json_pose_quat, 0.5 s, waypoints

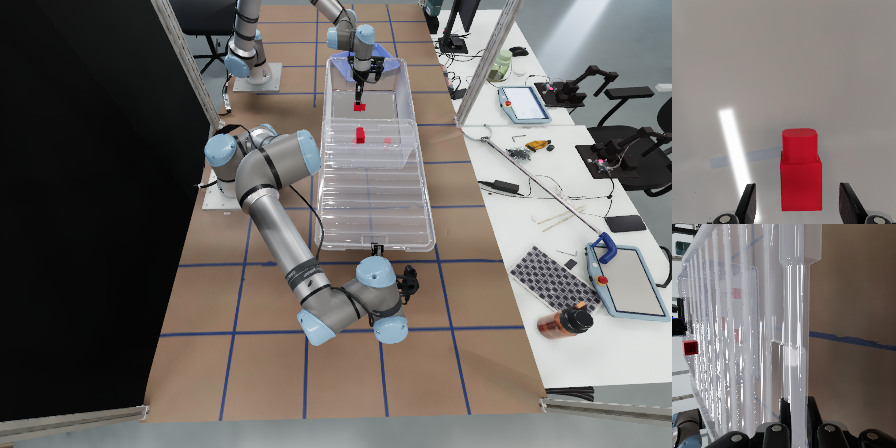R 535 -747 179, 3 87 -49, -2 -49 -87, 13. L 537 111 59, 0 0 -100, -18 -98 0, 58. Camera 411 -1118 995, 0 49 -87, 100 -1 0
{"right": {"position": [0.535, -0.747, 0.179], "rotation": [0.503, -0.864, 0.015, -0.009], "gripper": 0.013}, "left": {"position": [0.537, 0.111, 0.059], "rotation": [0.002, 0.996, -0.089, 0.000], "gripper": 0.058}}

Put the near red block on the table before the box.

{"right": {"rotation": [0.503, -0.864, 0.016, -0.009], "gripper": 0.000}, "left": {"position": [0.535, 0.107, 0.025], "rotation": [0.002, 0.997, -0.076, -0.002]}}
